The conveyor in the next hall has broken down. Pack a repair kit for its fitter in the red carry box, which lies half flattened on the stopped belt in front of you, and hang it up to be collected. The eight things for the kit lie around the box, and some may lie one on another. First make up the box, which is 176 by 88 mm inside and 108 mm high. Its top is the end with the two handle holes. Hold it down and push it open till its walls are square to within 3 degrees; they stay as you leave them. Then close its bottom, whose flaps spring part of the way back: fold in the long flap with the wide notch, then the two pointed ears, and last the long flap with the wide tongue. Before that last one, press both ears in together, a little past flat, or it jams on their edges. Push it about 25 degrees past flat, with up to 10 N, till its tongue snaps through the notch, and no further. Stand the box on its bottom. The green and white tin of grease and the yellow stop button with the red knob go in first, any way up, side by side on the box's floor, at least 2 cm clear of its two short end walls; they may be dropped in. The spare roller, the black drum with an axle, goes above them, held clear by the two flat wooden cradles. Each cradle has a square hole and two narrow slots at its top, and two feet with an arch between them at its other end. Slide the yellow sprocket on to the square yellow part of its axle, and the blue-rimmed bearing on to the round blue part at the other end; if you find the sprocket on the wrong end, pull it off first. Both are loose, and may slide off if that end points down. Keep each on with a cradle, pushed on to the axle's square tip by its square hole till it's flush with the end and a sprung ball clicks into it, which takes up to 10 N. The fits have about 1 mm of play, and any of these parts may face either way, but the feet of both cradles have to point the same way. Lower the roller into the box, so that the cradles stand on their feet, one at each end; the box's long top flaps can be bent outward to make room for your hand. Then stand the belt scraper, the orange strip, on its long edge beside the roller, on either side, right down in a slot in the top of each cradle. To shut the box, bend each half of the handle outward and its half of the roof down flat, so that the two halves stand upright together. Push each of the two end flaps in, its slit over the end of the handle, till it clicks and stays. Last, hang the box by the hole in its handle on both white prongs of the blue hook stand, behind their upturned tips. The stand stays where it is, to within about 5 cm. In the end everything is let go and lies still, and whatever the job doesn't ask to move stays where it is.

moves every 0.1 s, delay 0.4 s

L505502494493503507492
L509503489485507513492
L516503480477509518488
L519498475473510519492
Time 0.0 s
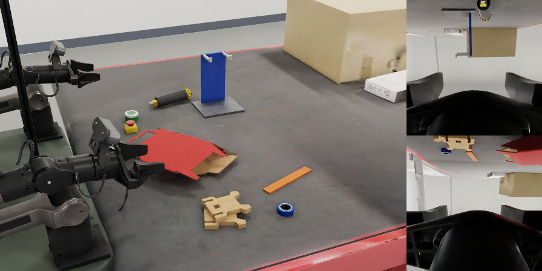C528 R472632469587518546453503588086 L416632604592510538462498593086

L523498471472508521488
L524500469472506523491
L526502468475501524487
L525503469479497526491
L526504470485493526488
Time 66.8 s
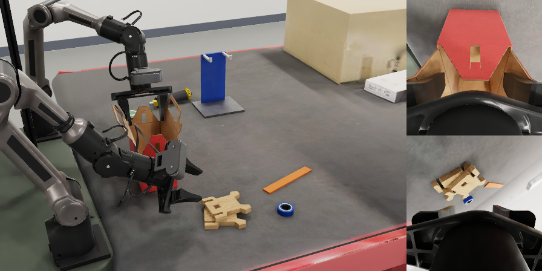C528 R497652470578553532503446584060 L462643534513588455596500527082

L501512500
L501510501
L501496503502500500492
L502483505501500500492
L502472507501500500486
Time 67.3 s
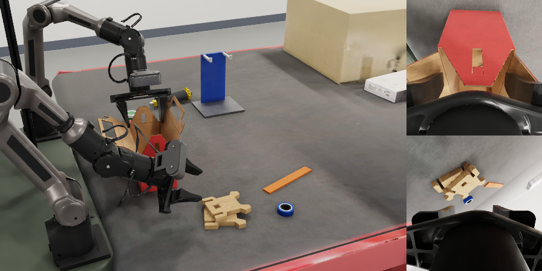C528 R497652470578553532502446584060 L461644534513588454596500528085

L503463508501501499490
L504460508501499497495
L504461507500498496500
L501475519501493498500
L497489531503488500500
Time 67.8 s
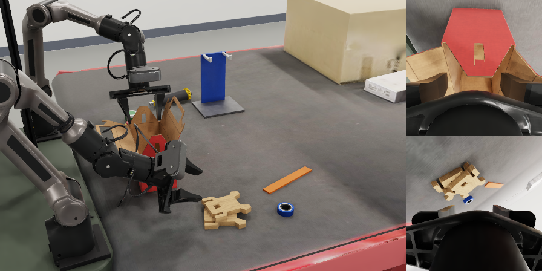C528 R497652470578553532502446584060 L460640534512588454596501527071

L492507552505479505500
L487521566507473509500
L486531576507467510500
L487535580507464509500
L488538581507462507500
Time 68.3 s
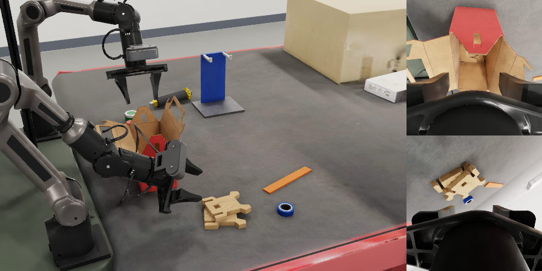C528 R497652470578553532502446584060 L459629540516588455594500534069

L489539581508461506500
L487540581508461505500
L486541582508461505500
L484540578508464504500
L483538574508467503500
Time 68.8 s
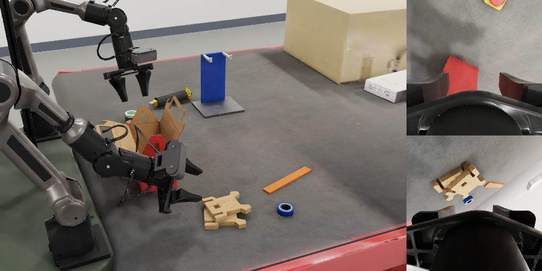C528 R497652470578553532503446584060 L450640569520594471569508572069

L487537557507476502500
L491537542506484502500
L496527526505492502500
L499519516504497502500
L500511511504500502500
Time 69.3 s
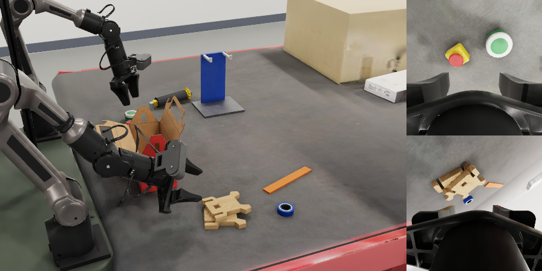C528 R497652470578553532503446584060 L443654597524596489523505597069

L500509509503501502500
L500509509503501502500
L500509509503501502500
L500508507503501502500
L500505504
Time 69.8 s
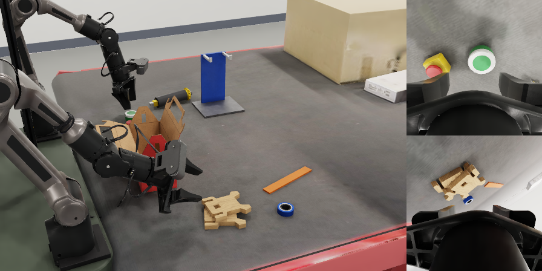C528 R497652470578553532503446584060 L441659603525597494513503599069

L500502502
hold
hold
hold
L500509500
